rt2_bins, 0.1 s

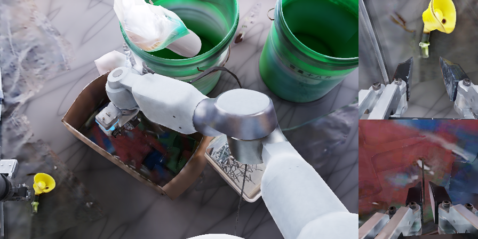R 500 48 23, 4 13 -99, 83 55 11, 10. L 337 350 103, 0 0 -100, -21 -98 0, 33. Camera 103 -26 1188, 31 -7 -95, -24 -97 0

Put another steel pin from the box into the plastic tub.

0 128 128 128 128 128 128 230 128 128 128 128 128 128 176
